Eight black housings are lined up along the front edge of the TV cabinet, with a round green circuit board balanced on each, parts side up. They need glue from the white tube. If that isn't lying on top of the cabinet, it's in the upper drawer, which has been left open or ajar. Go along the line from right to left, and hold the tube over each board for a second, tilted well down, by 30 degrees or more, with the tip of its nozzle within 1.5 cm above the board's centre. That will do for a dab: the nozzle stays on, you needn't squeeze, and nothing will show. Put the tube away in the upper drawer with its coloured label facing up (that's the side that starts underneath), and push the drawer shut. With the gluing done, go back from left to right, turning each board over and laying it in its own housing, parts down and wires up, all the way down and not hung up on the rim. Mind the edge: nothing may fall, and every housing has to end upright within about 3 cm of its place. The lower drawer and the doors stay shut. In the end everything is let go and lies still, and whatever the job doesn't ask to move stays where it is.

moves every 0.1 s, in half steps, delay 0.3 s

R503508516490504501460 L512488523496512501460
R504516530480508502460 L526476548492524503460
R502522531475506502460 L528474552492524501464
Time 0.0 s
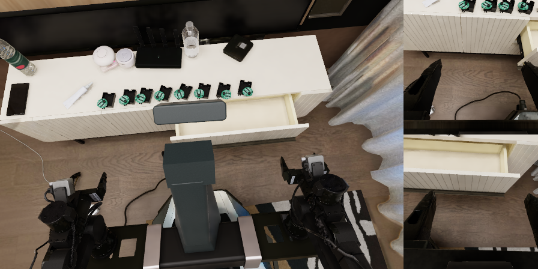C573 R577679289491549587599497512098 L411680275490547588599496513097

R502528537474506498460 L521486556492520501483
R499528547475506500460 L523496564492522503494
R500532551473508501464 L528502566492524501500
R493544542471504501479 L516518566491522503500
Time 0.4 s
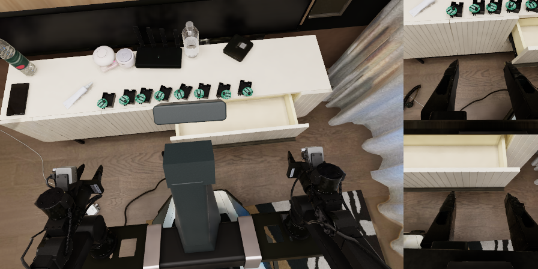C573 R578681294495557582600499507045 L415676283501550586600498500052

R485552532469500502500 L500528570490520508500
R477556526468496504500 L488538571489516510500
R482538516480496502500 L494524544491508505500
R480536521481498500500 L491524543493508504500
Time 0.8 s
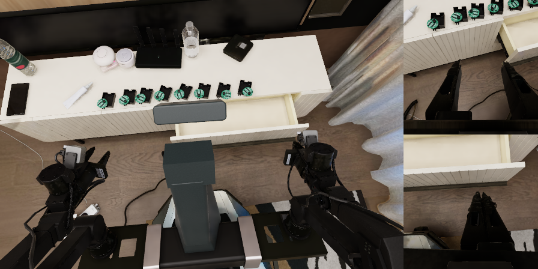C573 R578686302498568573600501502000 L420677296515554583598500482048

R472538530477496501500 L489524556495514504500
R464548537473492502500 L483534569493514504500
R477538525480496502500 L484524547495508504500
R472540524479496501500 L482524546496508501500
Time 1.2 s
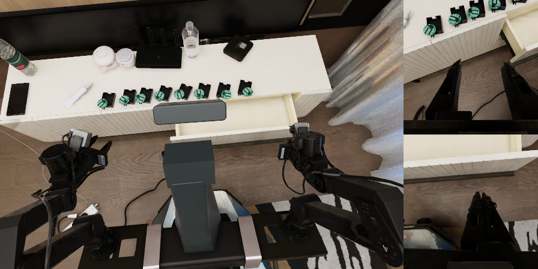C573 R575693306497577563600503501000 L419681306520558579596504472048

R464540533479496501500 L476526556498510501500
R457548542477494499500 L469534567497510503500
R470538525482494497500 L479526545496506501500
R468538523482494497500 L474524542498506501500
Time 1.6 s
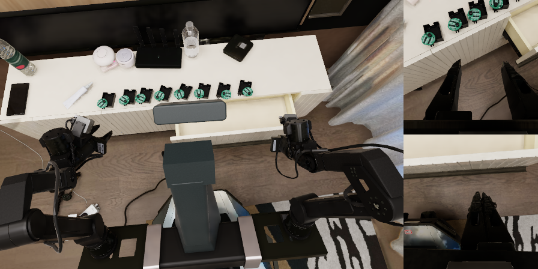C573 R570699312494585553600505503000 L416686316526560576593505464048

R461540530482496497500 L468528549498510501500
R454546538480496498500 L459538560498510501500
R466536526485494499500 L471528541
R465536522484494497500 L468528538497504499500
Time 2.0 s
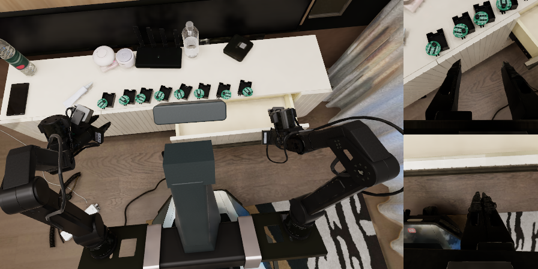C573 R564706318494590543600504504000 L412690326530561573590506458048

R457538529484496497500 L462528544497508499500
R447544537484494497500 L451536554498508501500
R461534523489494497500 L465528535
R465532516488494496500 L463526533500504500500
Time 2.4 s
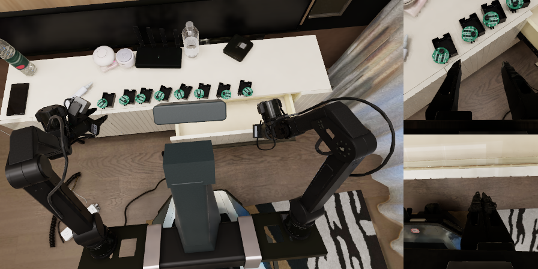C573 R558712324495594534600503505000 L406695335534561571588506452048

R462532519486496496500 L456528540501506497500
R452536526486494496500 L444538548499506498500
R464528518491496497500 L461530530
R472524509491496499500 L459526528500504500500
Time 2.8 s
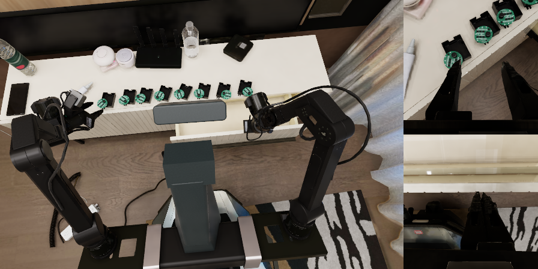C573 R551718329497597526600502507000 L399700343538561570585507448048

R474520511493496498500 L451524535504506499500
R471520514493496498500 L435534540501506497500
R478514509495496497500 L456528525
R488508502 L453524524501502497500
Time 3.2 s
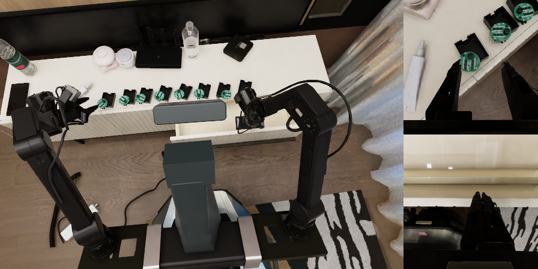C573 R545723333498598520600500508000 L391704350541560568582507444048

R493504498 L446522528506506498500
R496500499 L428530532504506499500
L451526518
L453518516502502499500
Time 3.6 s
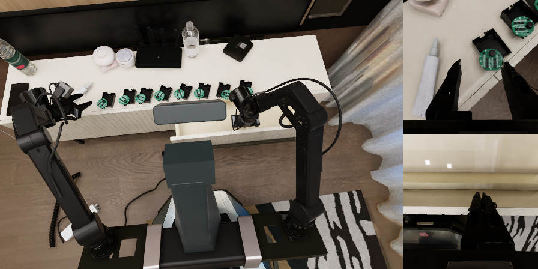C573 R542725335499598517600499509000 L384708355545559567580506441048

L453512516504504499500
L446516516504504499500
L454518509
L469512508501502497500
